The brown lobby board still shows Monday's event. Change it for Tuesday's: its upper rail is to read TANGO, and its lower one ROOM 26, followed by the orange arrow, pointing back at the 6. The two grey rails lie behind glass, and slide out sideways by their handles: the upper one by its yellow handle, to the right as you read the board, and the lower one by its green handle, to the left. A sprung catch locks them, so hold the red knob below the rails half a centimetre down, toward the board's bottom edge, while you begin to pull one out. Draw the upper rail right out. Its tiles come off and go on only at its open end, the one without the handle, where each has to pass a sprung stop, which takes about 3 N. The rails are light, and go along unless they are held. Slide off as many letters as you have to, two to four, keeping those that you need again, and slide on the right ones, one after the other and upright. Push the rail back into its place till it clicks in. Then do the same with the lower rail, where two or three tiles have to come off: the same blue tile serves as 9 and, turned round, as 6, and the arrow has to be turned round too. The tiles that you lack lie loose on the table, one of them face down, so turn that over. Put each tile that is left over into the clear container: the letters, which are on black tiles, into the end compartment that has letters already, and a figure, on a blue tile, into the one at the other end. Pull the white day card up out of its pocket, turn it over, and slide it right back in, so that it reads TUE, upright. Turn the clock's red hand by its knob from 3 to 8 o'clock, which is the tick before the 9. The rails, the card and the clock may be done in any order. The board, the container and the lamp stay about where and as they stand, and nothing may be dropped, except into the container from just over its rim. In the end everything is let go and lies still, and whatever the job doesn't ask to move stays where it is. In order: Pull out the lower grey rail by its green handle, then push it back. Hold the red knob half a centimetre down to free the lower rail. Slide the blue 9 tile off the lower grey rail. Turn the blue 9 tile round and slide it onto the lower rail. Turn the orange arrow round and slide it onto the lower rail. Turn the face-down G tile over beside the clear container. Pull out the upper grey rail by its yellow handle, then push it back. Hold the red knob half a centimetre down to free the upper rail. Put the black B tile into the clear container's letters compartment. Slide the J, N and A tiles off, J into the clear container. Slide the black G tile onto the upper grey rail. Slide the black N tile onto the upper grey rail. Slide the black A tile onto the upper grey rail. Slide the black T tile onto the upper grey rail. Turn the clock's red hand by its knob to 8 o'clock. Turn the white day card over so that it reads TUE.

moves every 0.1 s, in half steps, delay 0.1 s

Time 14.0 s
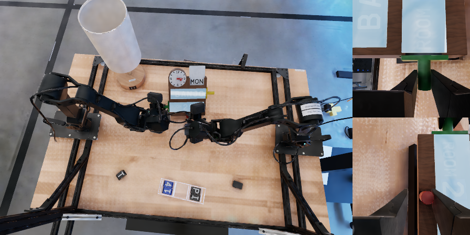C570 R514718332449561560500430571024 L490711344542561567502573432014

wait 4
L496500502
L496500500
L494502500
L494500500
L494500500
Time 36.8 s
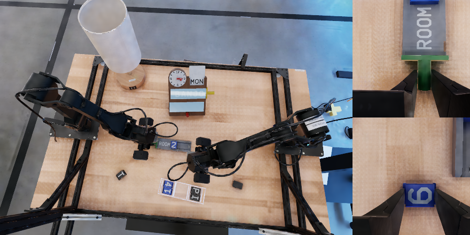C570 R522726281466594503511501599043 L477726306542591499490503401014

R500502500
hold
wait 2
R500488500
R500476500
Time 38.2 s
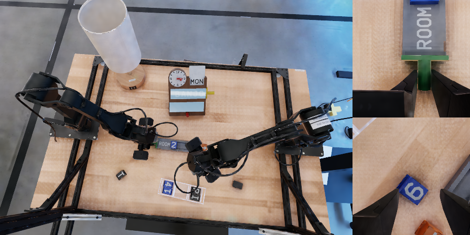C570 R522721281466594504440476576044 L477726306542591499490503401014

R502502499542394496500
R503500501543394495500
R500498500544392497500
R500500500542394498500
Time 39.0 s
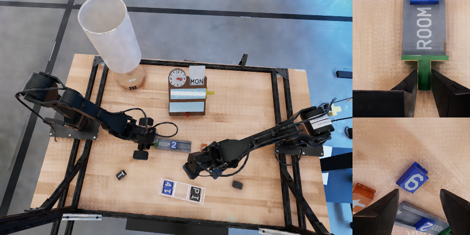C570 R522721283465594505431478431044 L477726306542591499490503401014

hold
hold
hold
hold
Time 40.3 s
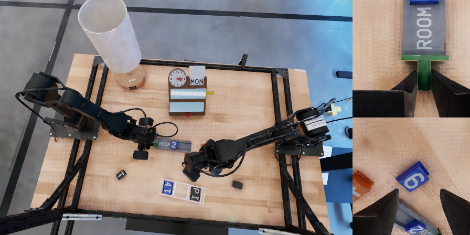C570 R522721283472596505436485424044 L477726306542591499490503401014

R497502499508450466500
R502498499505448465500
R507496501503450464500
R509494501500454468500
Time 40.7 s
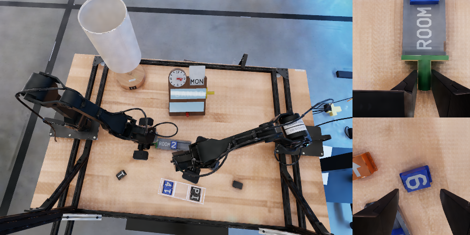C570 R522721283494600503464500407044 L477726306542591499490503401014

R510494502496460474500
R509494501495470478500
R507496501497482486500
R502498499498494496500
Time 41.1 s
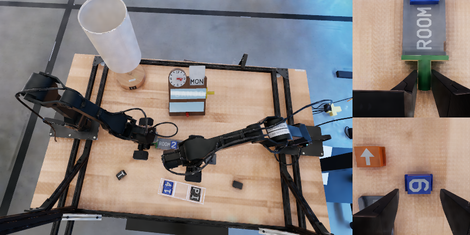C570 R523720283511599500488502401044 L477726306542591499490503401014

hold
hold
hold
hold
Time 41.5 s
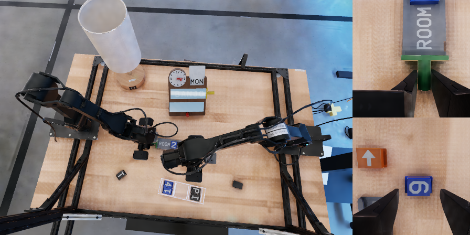C570 R523720283512599500490501401044 L477726306542591499490503401014

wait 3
R498514501
R497538499
R499548498
R500528500
R502508499
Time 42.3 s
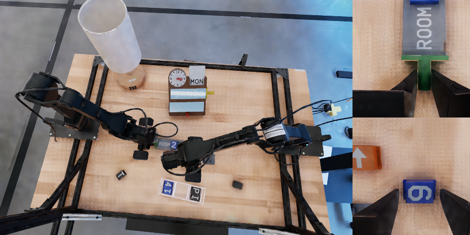C570 R523726283512599500490501401044 L477726306542591499490503401014

hold
hold
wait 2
R502500499499500498460
R500500500500502500460
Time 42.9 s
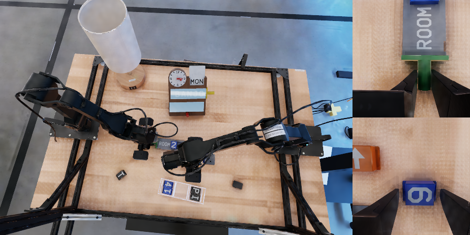C570 R523727283512599500490501401032 L477726306542591499490503401014

R500500500500502500468
R500500500500500500470
R500498500500498500470
R498500501500500500470
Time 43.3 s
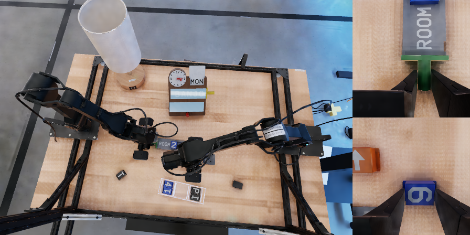C570 R523727283512599500489501401031 L477726306542591499490503401014

R501488502
R500476500
R502470499
R500478500
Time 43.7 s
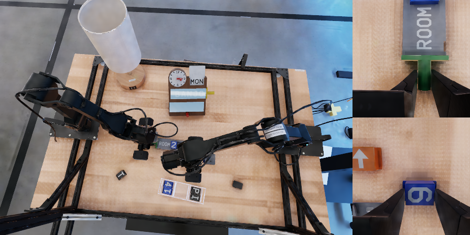C570 R523724283512599500489501401031 L477726306542591499490503401014

R500488500504542498490
R500496500510582498490
R502502499512604497490
R500500500512604497490
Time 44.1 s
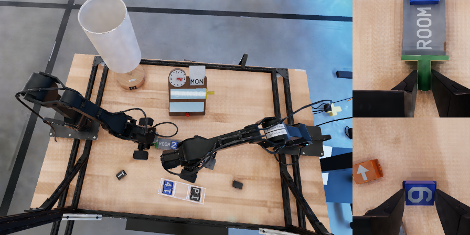C570 R523721283512599500454506411031 L477726306542591499490503401014

R500500500512604497490
R500502500512604497490
R500502500513602499490
R500500500513602499490
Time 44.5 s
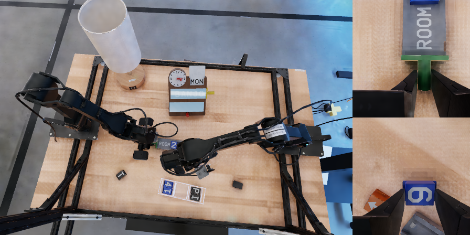C570 R524721282514599500408513464031 L477726306542591499490503401014

R503500501512602497490
R501500502510604498490
R500502500510604498490
R500500500512604497490
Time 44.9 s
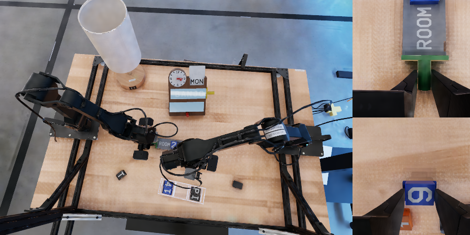C570 R524721282515599500411513544031 L477726306542591499490503401014

R502500499512602497490
R500500500512602497490
R500500500506562500490
R500500500502520499490
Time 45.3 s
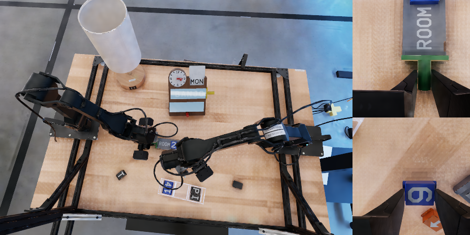C570 R524722281515599499457507590031 L477726306542591499490503401014

hold
hold
R499500503501506502490
R498500512503518507490
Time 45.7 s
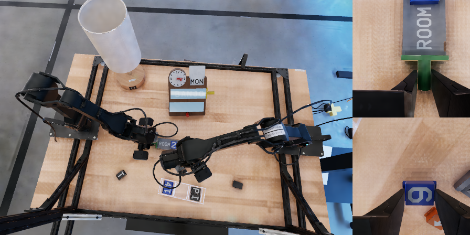C570 R524722281515599499454508589031 L477726306542591499490503401014

R498500522504532516490
R498498531503546523490
R501496539502554525490
R503496540500556526490
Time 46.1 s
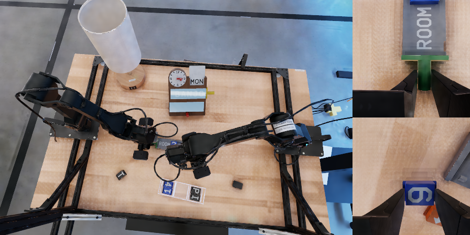C570 R523721285503600499477502597031 L477726306542591499490503401014

R508496536499550524490
R510498530499542520490
R508498518499526513490
R503498507499510507490
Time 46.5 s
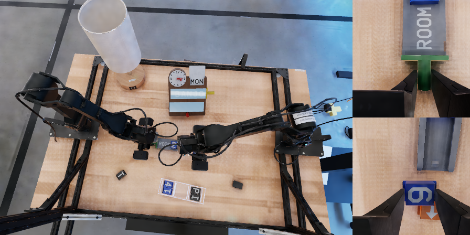C570 R524720292488599501510500600031 L477726306542591499490503401014

hold
hold
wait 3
R499510509
R498528527
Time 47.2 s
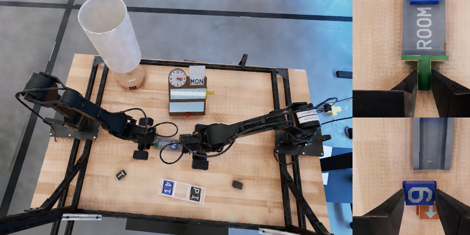C570 R524720293486599501512501599031 L477726306542591499490503401014

R499532533
R501520519
R501504502
hold
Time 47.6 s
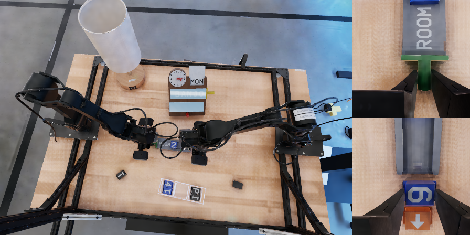C570 R524725297486599501512500599031 L477726306542591499490503401014

hold
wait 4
R494502500
R488506498
R482504499
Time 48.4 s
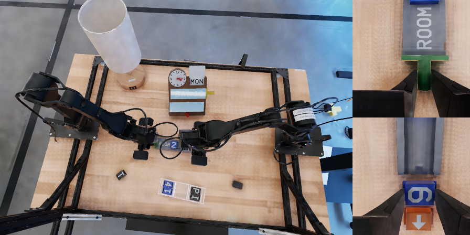C570 R524725297486599501512500599031 L477726306542591499490503401014

R481500501
R484498502
R486500502
R484498502
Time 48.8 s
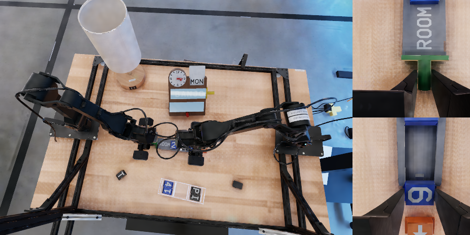C570 R521726297486599501512501599031 L477726305542591498490503401014

R484498502
R484498502
R486498502
R486498503
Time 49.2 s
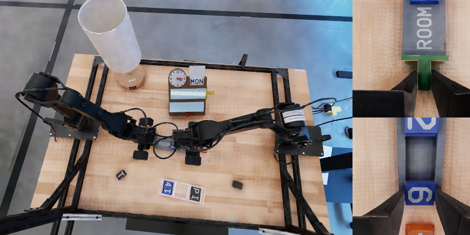C570 R517726297486599501512500599031 L477726305541591498490503401014

R488498503
R488500503
R488500503
R488498503
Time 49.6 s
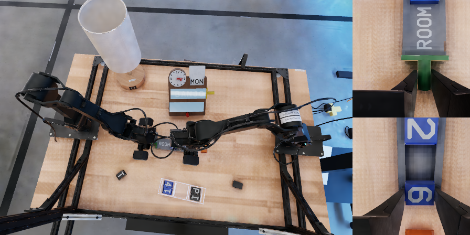C570 R516726298486599501512500599031 L477726305541591498490503401014

R490498502
R489500500
R487498501
R488498503
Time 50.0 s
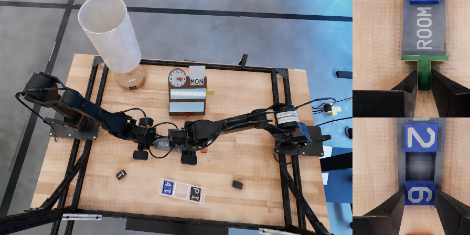C570 R513726298486599501512500599031 L477726305541591498490503401014

R488498503
R490498502
R496500500
hold
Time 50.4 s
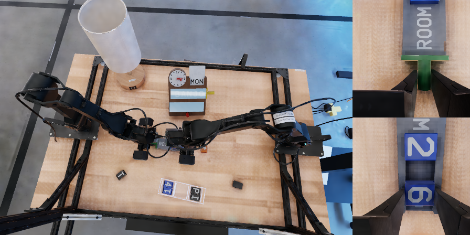C570 R512726298486599501512501599031 L477726305542591498490503401014

hold
hold
R500498500500502500515
R498498501502502499515
R498500501500500500513
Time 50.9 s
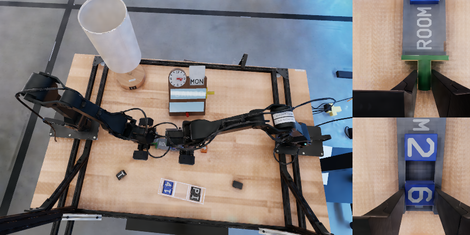C570 R511725298486599501512501599043 L477726305541591498490503401014

hold
hold
hold
hold
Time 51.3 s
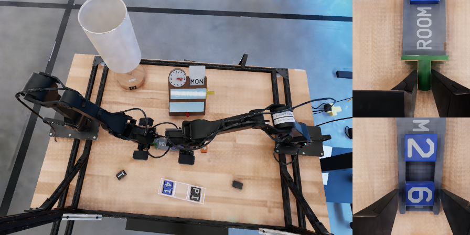C570 R512725298486599501512501599045 L477726305541591498490503401014

R503488501
R504476500
R508470499
R506476498
R504490500508460499500
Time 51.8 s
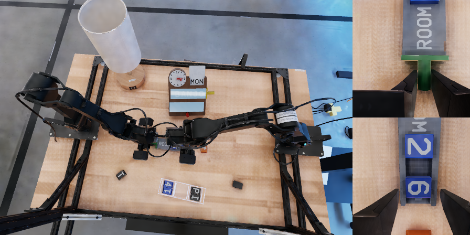C570 R513721298486599501512501599045 L477726305541591498490503401014

R500498500516418498500
R499502498519396499500
R499500498519398499500
R500502500519400499500
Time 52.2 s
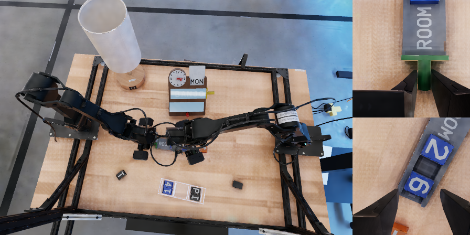C570 R513721298486599502452492587045 L477726305541591498490503401014

R501500502519398499500
R502500499519398499500
R502500499519398499500
R500500500519400499500
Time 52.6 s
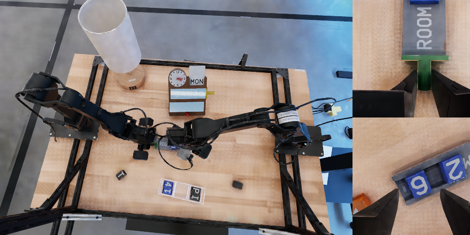C570 R514721299486599503410486542045 L477726305541591498490503401014

R500500500519400499500
R500500500519400499500
R500500500519398499500
R500498500519398499500
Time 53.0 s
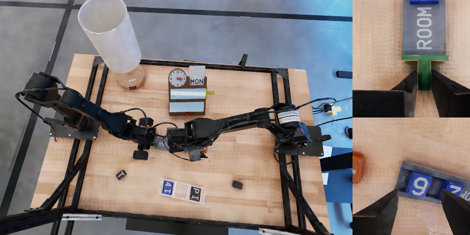C570 R514721299485599503408487463045 L477726305541591498490503401014

R501500502519400499500
R500500500519400499500
R503502501521400498500
R502500499513438499500
